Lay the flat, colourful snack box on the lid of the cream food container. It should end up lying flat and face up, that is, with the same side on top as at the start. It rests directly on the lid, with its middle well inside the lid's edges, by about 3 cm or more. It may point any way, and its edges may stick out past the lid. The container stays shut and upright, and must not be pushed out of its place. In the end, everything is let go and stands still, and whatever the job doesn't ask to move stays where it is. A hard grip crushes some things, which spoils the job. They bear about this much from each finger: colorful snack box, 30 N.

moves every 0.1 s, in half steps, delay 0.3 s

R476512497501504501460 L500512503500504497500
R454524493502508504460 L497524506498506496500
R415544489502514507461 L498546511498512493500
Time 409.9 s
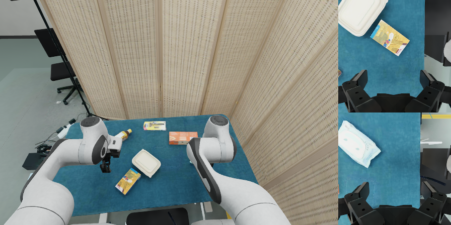C547 R554701349503600498506498400085e557616231 L430704343501600496503496400085e432616228

R385564483502518510476 L496566513497518489500
R359580475503522511491 L496586519495522485500
R343590472503526511500 L499598521494526480500
R336594470502528513500 L502602524492528479500
R336596470502530513500 L507602525491528478500
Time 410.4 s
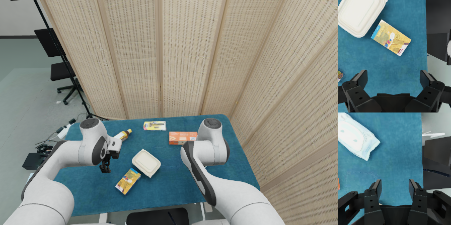C547 R542706348499600500500500400045e557616232 L429707345502600497498497400085e431615230

R336596473500530514500 L507600525491528478500
R338596475501532517500 L508598527494528478500
R336598476501532517500 L505598527494530478500
R335598475499534516500 L505598527492530476500
R335600475498536517500 L502596527492532476500
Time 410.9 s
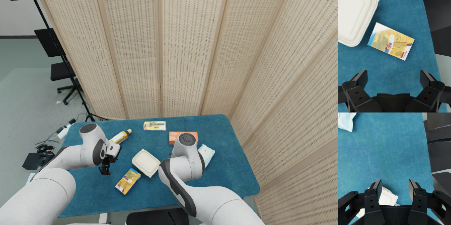C547 R512720343491599505483504401045e556614236 L427723348511599493480495402085e428611244

R331600473498538520500 L501596531493534475500
R335598477498540523500 L498594534493538475500
R337596479498542526500 L498596534492540473500
R361590482495536520500 L497590533492532479500
R385584488493526516500 L497584530494524486500
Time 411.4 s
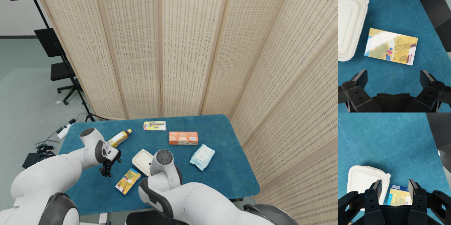C547 R482736339482597514462506408045e549610253 L427738350523596487460497408085e426609262

R419570499492516512500 L499570524494514492500
R442558506492510509500e474528634 L501558520497506494500
R462544506493506507500e479522596 L502540515
R475534501493504504500 L503526511
R481520496 L505516510
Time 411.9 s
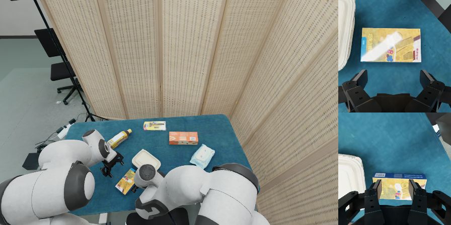C547 R461748335476595519447504415045e539611277 L426752354530593479445499417085e427611282

R486510495 L505512510
R490506496 L505510510
R494506497 L504512507
R496506499 L503512506
R496506499 L500512503
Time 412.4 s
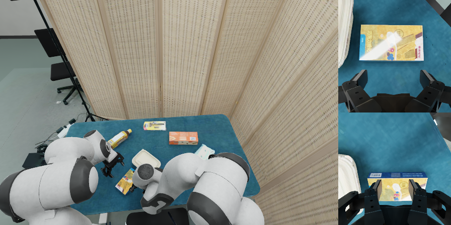C547 R458752335475595517445501417045e538613286 L426754355530593479445499417085e428612286

R497506500 L497508503
R497506500 L499504501
hold
hold
hold
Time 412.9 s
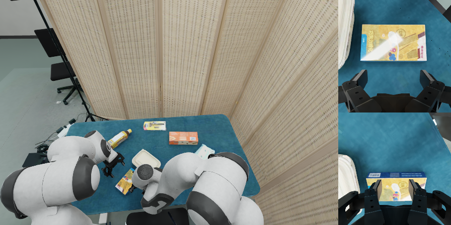C547 R457753335475595517445500417045e537613287 L427756355531593479444500417085e428612288

hold
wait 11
R499522501 L501522499
R496548504 L504546498
R492576506 L504574496
R486596506 L504598493
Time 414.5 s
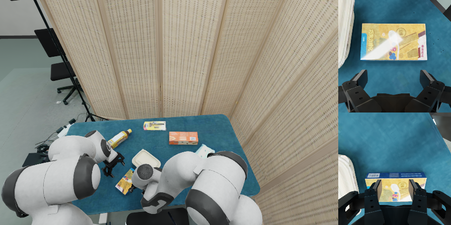C547 R457753335474595517445500416045e535614289 L427756356531593479445500417085e428613290

R483584503 L503588494496504504500
R483574503 L501580496496504504500
R485558508 L501568501496504504500
R485542513499506501500 L504552504
R485532513499506501500 L506544505
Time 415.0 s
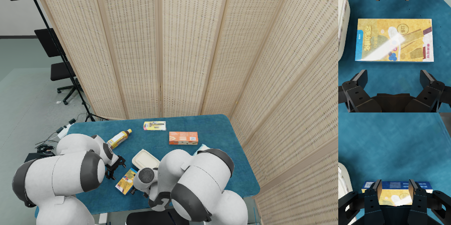C547 R458763335474595517446501416045e528618293 L428765354532593480445502416085e429615295

R481522515499508501500 L510534504
R477514516499508501500 L513526501
R472510521499508501500 L518522495
R470510521499508501500 L522520491
R475510515497508500500e483510503 L519520491
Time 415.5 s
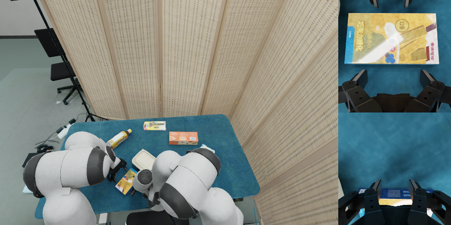C547 R456770336475595517447501415045e520622295 L429771353531593480445500417085e431617300

R478512515496508499500e483510503 L519520488
R481512512 L519518485
R481510512 L525516479
R478508515 L532516475
R474508519 L536516470
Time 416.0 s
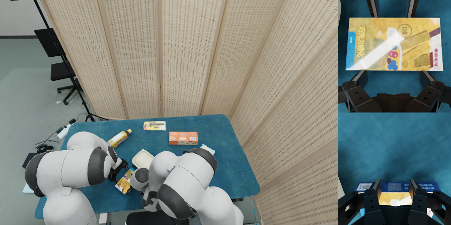C547 R452770339474595518444501417045e518623295 L431771353531593480444501417085e431617300

R472508521 L539514470
R472506521 L537514469494500497500
R472506521 L537512469494500497500
R472506521 L537512469494502497500
R472506521 L539512470493502496500
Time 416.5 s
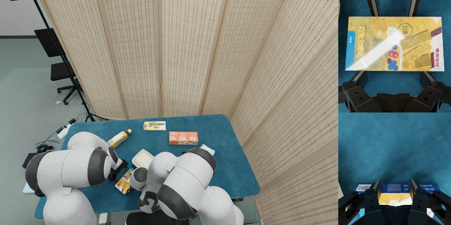C547 R452770339476596517444501417045e518623295 L431772354530594482445501417085e432617300

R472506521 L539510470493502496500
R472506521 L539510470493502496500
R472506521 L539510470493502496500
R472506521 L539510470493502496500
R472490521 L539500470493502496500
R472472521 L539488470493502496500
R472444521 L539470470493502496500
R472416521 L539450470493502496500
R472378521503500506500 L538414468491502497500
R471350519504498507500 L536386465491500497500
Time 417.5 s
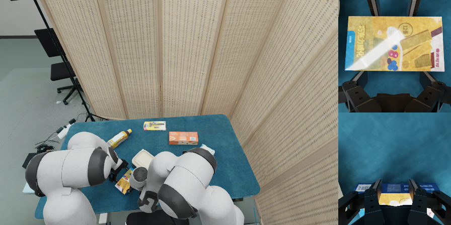C547 R452770339477596516444500417045e520623295 L431772354530594482445502417085e431617299

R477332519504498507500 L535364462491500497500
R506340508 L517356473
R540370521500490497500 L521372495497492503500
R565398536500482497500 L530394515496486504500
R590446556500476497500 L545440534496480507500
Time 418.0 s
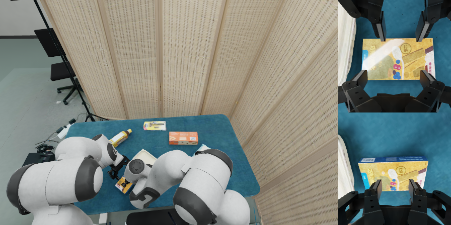C547 R446751342473595517444499417045e530616290 L436757353533592480445502417085e430612287

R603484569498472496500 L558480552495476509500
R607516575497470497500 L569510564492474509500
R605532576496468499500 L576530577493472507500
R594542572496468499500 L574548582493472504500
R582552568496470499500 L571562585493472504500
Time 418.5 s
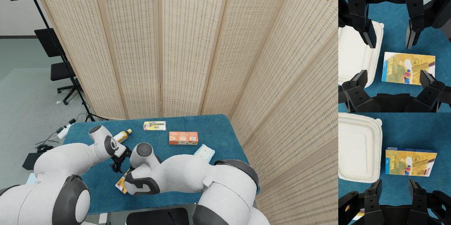C547 R456735354472595516454501411045e540611280 L444740358536592485454503411085e428609273

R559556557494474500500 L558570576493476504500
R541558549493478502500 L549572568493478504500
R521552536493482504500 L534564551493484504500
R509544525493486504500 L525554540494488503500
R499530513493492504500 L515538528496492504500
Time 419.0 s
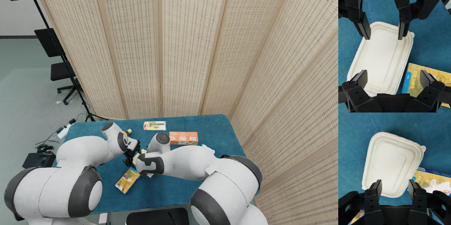C547 R475741368473595512470503405045e541612285 L458744370538592490469503405085e433611283

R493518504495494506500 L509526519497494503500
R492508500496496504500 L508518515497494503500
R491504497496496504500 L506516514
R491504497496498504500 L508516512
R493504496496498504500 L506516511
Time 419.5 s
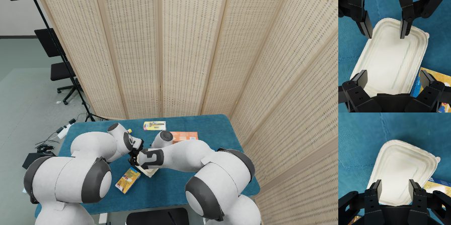C547 R478747372472596509475502403045e540614292 L461750374537592491474501403085e436614291

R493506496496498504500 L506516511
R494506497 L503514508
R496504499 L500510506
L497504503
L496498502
